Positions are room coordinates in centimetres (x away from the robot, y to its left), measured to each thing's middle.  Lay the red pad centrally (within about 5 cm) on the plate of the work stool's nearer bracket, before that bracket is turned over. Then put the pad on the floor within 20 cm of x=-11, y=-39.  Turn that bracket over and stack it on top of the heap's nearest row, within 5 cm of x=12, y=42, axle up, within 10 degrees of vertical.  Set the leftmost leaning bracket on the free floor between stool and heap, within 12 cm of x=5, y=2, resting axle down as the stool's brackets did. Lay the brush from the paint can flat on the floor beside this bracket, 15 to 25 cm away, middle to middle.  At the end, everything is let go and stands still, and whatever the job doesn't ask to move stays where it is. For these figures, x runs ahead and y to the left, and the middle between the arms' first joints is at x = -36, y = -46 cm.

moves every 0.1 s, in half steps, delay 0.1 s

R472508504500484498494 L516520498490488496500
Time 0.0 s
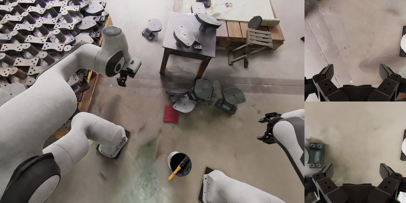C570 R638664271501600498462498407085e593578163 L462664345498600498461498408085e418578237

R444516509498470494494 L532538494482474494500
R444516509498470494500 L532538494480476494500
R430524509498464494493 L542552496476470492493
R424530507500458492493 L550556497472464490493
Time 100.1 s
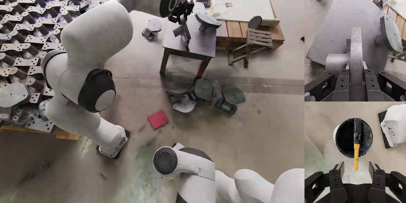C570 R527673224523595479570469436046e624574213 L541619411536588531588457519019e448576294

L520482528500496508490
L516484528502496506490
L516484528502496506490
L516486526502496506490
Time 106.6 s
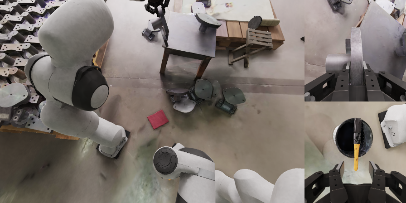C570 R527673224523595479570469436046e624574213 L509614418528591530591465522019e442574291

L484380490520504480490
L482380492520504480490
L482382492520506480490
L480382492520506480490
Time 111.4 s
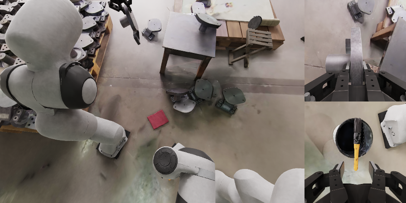C570 R527673224523595479570469436046e624574213 L464615423528592528592466521019e433572287

L492378492520504480490
L500376492520504480490
L500376492520504480490
L500376492520504480490
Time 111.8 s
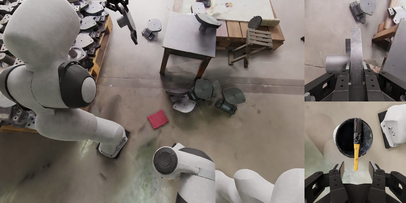C570 R527673224523595479570469436046e624574213 L460615424528592528591466521019e433572287

L500376494520506480490
L496376494522506482490
L494376496522504482490
L494374496522504482490
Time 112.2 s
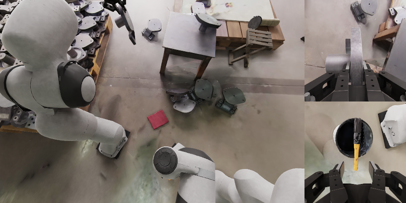C570 R527673224523595479570469436046e624574213 L456615424528592528592466521019e432572287

L492374496520504480490
L494374496520504480490
L494374496520504480490
L496374498520504482490
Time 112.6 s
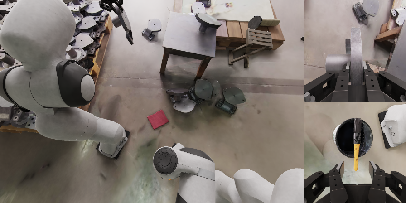C570 R527673224523595479570469436046e624574213 L452615424528592528591465521019e432572287

L504374498522506482490
L504374500522506482490
L504374500522504480490
L502374502520504480490
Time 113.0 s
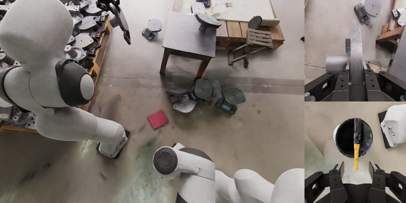C570 R527673224523595479570469436046e624574213 L449615424528592528592465521019e431572287

L498374502520504480490
L496374502520504482490
L494376504520504482490
L496376506520504482490
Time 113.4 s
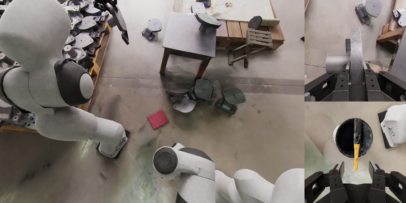C570 R527673224523595479570469436046e624574213 L445615424529592528591465521019e431572287

L496376508522504482490
L498378510522506482490
L498378512522506482490
L506378510520504482490
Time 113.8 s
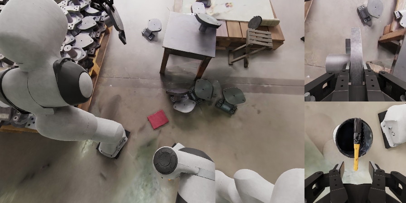C570 R527673224523595479570469435046e624574213 L441615424529592528591465520019e430572287

L506378512520504482490
L506378512520504482490
L504380514520504482490
L500380514520504482490
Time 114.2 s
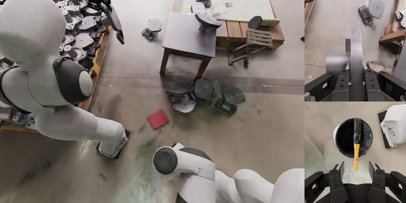C570 R527673224523595479570469435046e624574213 L438615424529592528591465520019e430572288

L498380514520504482490
L496380514522504484490
L496380514522504484490
L498380514522504482490
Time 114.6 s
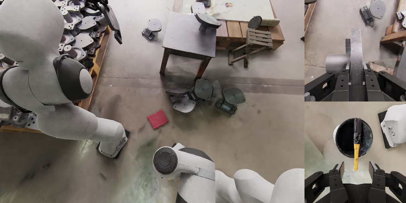C570 R527673224523595479570469435046e624574213 L433615425529592528591465520019e429572289

L500378512520504482490
L500378512520504482490
L506378512520506484490
L508380512522506484490
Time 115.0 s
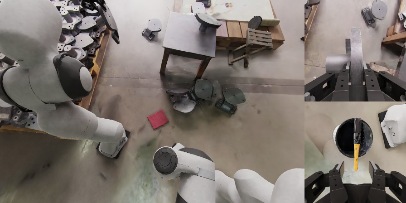C570 R527673224523595479570469435046e624574213 L429615425529592527591465520019e429573290

L506380514522504482490
L504380514522504482490
L502380512520504482490
L498380512520504484490
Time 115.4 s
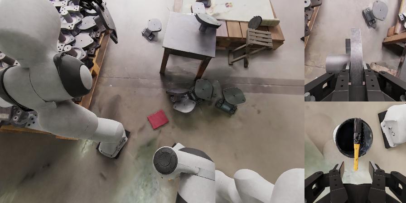C570 R527673224523595479570469435046e624574213 L427615426530592527591464520019e428573291

L498380512520504484490
L498380514522504484490
L500380514522504482490
L500380514522504482490
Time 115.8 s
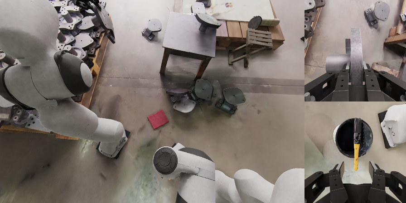C570 R527673224523595479570469435046e624574213 L422615426529592527591465520019e428573292

L502382512522504484490
L508382512522504484490
L508382512522504484490
L506380512520504484490
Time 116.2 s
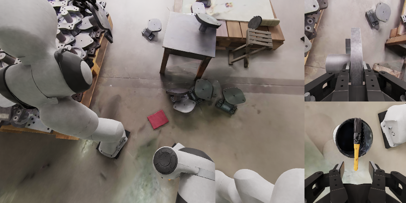C570 R527673224523595479570469435046e624574213 L419615427529592527591465520019e427574294

L504380512520504482490
L502380512522504484490
L500380512522504484490
L498382512522504484490
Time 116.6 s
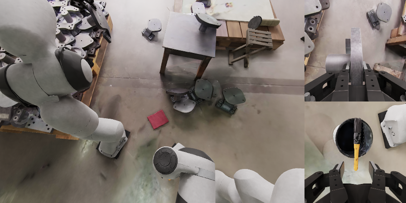C570 R527673224523595479570469435046e624574213 L415615427530592527591464520019e427574295

L500382512522504484490
L500382512522504484490
L502382512522504484490
L502382512522504484490
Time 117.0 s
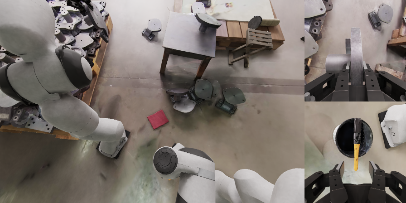C570 R527673224523595479570469435046e624574213 L411615428530592527591464520019e426575297

L508380512522504484490
L508380512522504484490
L506380512522504484490
L506382512522504484490
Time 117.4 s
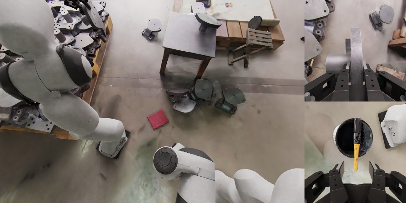C570 R527673224523595479570469435046e624574213 L408615428530591527591464520019e426576299

L502382512522504484490
L500382510522504486490
L500382510522504486490
L500382510522504486490
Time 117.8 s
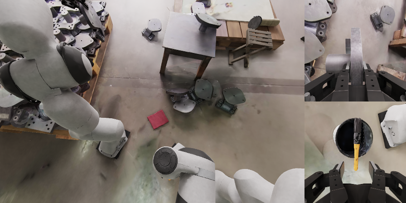C570 R527673224523595479570469435046e624574213 L404615429530591527591464520019e425576300

L502382512522504484490
L502382512522504484490
L502382512522504484490
L508382512522504486490
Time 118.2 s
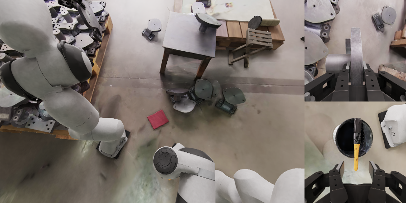C570 R527673224523595479570469435046e624574213 L400615429531591527591464520019e424577302

L508384512522504486490
L508384510522504486490
L506384510522504486490
L504386510522504486490
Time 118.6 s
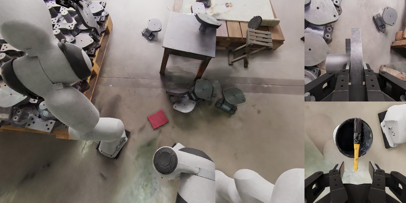C570 R527673224523595479570469435046e624574213 L397615430531591527591464519019e423578304

L502386510522504486490
L500386510522504486490
L506386508522504486490
L508386508522504486490
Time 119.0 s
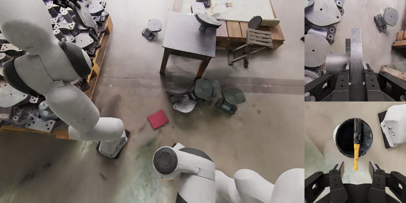C570 R527673224523595479570469435046e624574213 L393615430531591526591464519019e422580306

L508388508522502486490
L508388510522502486490
L506390510522504486490
L504392508522504486490
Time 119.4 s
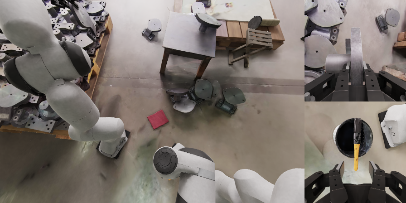C570 R527673224523595479570469435046e624574213 L389616431531591526591464520019e421581308

L502392508522504486490
L502392508522504486490
L502392508522504486490
L506390508522504486490
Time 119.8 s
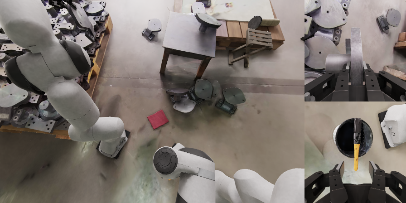C570 R527673224523595479570469435046e624574213 L385617431531591526591463519019e419582310

L508392508522502488490
L508392508522502488490
L508394508522504488490
L508394508522504486490
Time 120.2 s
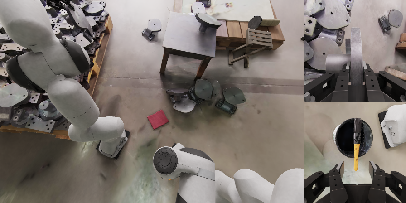C570 R527673224523595479570469435046e624574213 L382618432531591526591464519019e418583312

L506394508522504486490
L504396508522504486490
L504396508522502488490
L504396508522502488490
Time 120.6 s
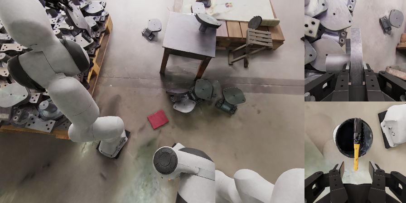C570 R527673224523595479570469435046e624574213 L379620433532591526591463519019e416585314

L508394506522502488490
L510394506522504486490
L512396506522504486490
L512398506522504486490
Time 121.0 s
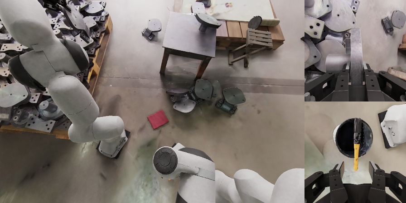C570 R527673224523595479570469435046e624574213 L375622433532591526591463519019e415586316

L510400506522504488490
L510400506522504488490
L508400506522502488490
L512396506522502488490
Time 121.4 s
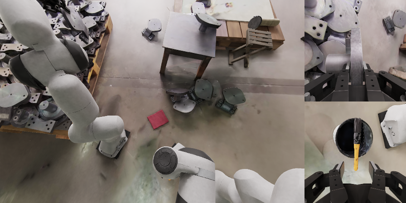C570 R527673224523595479570469435046e624574213 L372624433532591526591463519019e414588317

L514398506522502486490
L516400506522502486490
L516402506522504486490
L518400506522504488490
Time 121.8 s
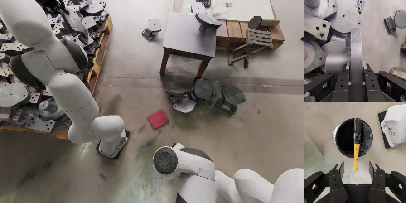C570 R527673224523595479570469435046e624574213 L370627434532591526591463519019e413589318

L520402506520502488490
L522404506520502488490
L524408504520502488490
L526410504520502488490
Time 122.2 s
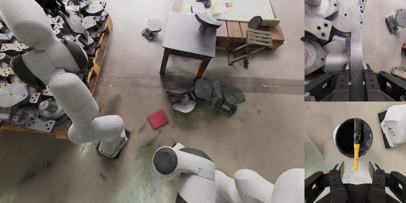C570 R527673224523595479570469435046e624574213 L369629434532591524591463519019e412589319

L524412504520502488490
L524420504518502488490
L522428504518502488490
L522436504516502488490
L520444504516502488490
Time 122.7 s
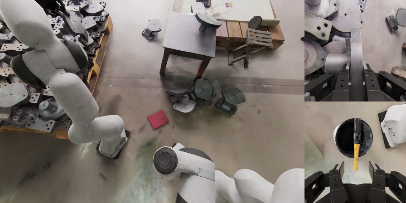C570 R527673224523595479570469435046e624574213 L369629434532591524591463518019e412590319

L520452504514502490490
L518460504514502490490
L518466502512500490490
L516472502510500490490
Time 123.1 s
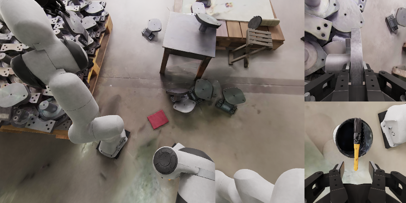C570 R527673224523595479570469435046e624574213 L369629434532591524591463517019e412590319

L516478502510500490490
L514484502508500490490
L514490502508500490490
L514494502506500490490
L514494502506502490490
L514492502506502490490
L514492502506500490490
L514492502506500490490
L500500500500500500490
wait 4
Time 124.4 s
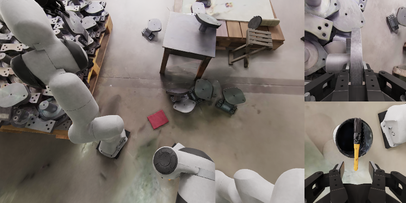C570 R527673224523595479570469436046e624574213 L368629433532592524592464517019e412590319

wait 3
L504498502
L504498502
L504498502
L504498502
L510498490498502498490
L518498476496506498490
L524498474494506502490
L528498476494504506490
L534498480494502512490
L540498484494502516490
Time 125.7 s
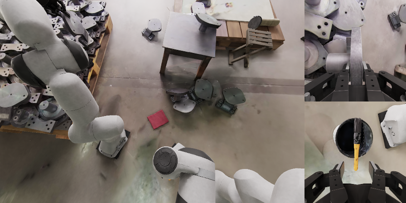C570 R527673224523595479570469436046e624574213 L370629433528593521593468516019e414589319

L544498490494502520490
L548500489494502522490
L550502489494506526490
L550502489496508526490
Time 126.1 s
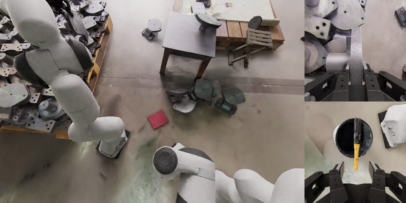C570 R527673224523595479570469436046e624574213 L376629434516597518597481515019e419587317

L548504489496512528490
L546506488496514528490
L544506486498518528490
L542506484498520530490
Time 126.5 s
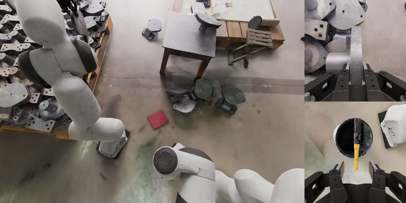C570 R527673224523595479570469436046e624574213 L382629435502599514600497509019e424585315

L540506482500524530490
L540506478500526530490
L538508472502530534490e527460430
L548510467502538540490
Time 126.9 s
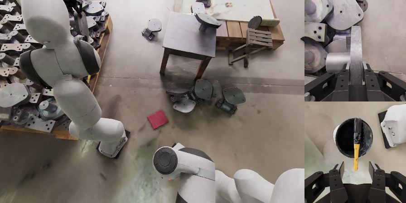C570 R527673224523595479570469436046e624574213 L387630435490599513599510502019e427582312

L548512463502536538490
L538512460504538536490e513458410
L546516454504544544490e513450394
L551518447504544542490
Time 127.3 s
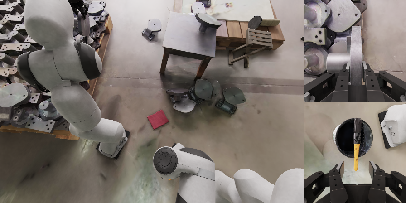C570 R527673224523595479570469436046e624574213 L393632434476596516596526490019e430579306

L539514446506538536490
L531510450506536534490
L529508450508536532490
L525506452508536534490
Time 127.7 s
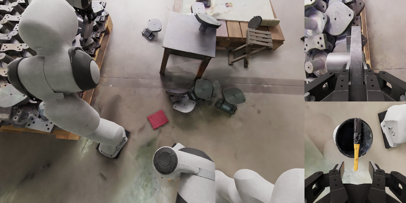C570 R527673224523595479570469436046e624574213 L399635430462590523588542478019e431575296

L522504454510534534490
L519502452510534534490
L517498452512534536490
L516496454512532536490
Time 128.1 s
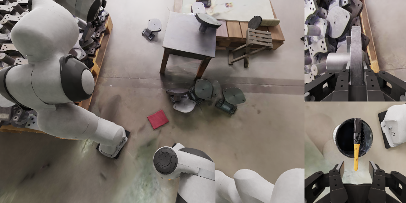C570 R527673224523595479570469436046e624574213 L403638426453582532577556470019e430572288

L512494456514528536490
L510492456514522536490
L510490464514518538490
L508488466514516538490
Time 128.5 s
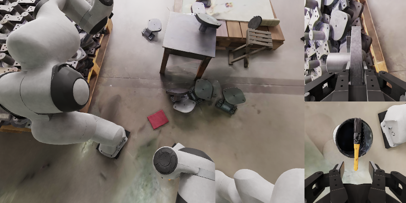C570 R527673224523595479570469436046e624574213 L407643422444572541566568469019e429571282

L506486472514512540490
L504484474514510540490
L498474478512510532490
L496470478510508530490
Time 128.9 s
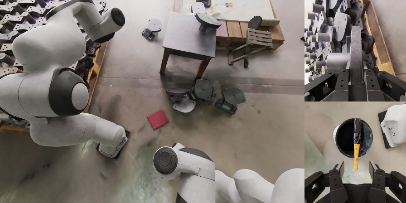C570 R527673224523595479570469436046e624574213 L410648420437562547556578472019e429571281

L494464478510506530490
L492462478508504530490
L492462478508504530490
L492460482508502532490
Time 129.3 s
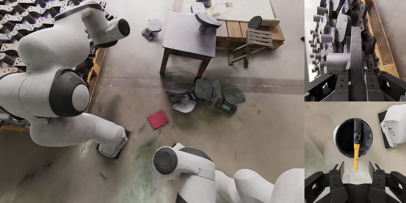C570 R527673224523595479570469436046e624574213 L411650419434556550550582474019e430571281

L490456486508502528490
L490454488508500528490
L488452488506500528490
L488450488506500528490
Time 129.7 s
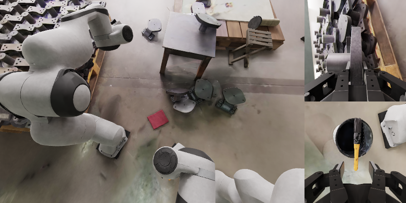C570 R527673224523595479570469436046e624574213 L412652418432552551546585476019e431571281

L488448488506500526490
L486446490506500524490
L484444488504500522490
L484442488504500522490
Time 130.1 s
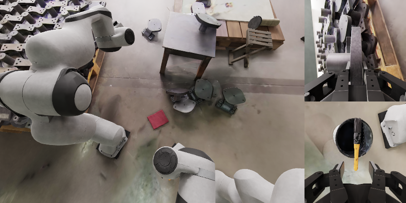C570 R527673224523595479570469436046e624574213 L413653418431550552544586477019e431571282

L484442488504500522490
L500500500500500500490
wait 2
L498494500
L498492498
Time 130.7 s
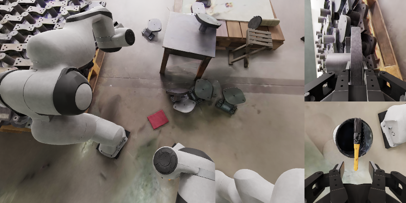C570 R527673224523595479570469436046e624574213 L413654418431550552545586477019e431571282

L498492498
L498494498
L498494498
L498494498
L498494498
L498494498
L498494498
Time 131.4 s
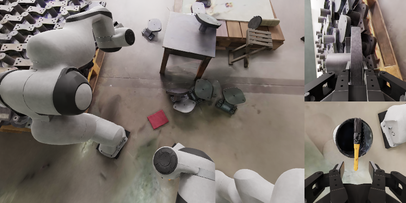C570 R527673224523595479570469436046e624574213 L413654418431550552545586477019e431571282

L488510480498498508490
L482524468496494514490
L460532468498490520490
L434538467500486528490
L414540467500480530490
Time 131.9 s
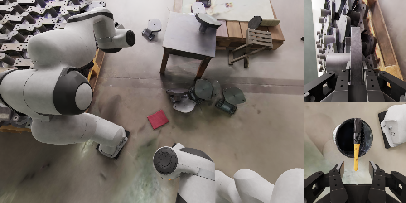C570 R527673224523595479570469436046e624574213 L414655418430548553543588477019e432571283

L392538465500476532490
L390536467500476528490
L394534467500478526490
L398530469500480522490
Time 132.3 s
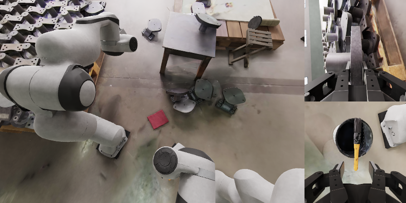C570 R527673224523595479570469436046e624574213 L410659417425541552536591481019e433572286

L402526473500482520490
L398524477500482518490
L394526481498482518490
L392530481498484520490
